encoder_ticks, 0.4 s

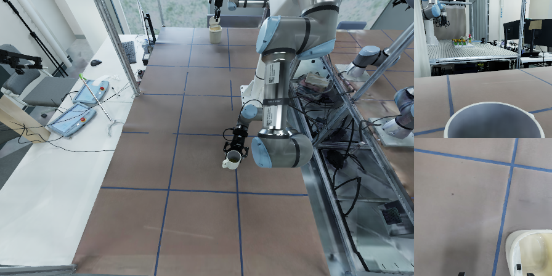R joints 90 -115 115 -79 136 -3, 344 -782 255, 13 4 -99, 17 -98 -2, 68. L joints -5 -87 -113 -42 -72 -171, 240 639 88, 28 92 -26, 96 -29 0, 81. Camera 378 1118 1024, 2 -56 -83, -100 -3 0
3076,735,3361,1149,3600,2017,68,1987,1055,764,1566,1232,100,81

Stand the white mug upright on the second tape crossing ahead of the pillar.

3065,686,3372,1325,3578,2120,48,1985,1067,731,1587,1233,101,67
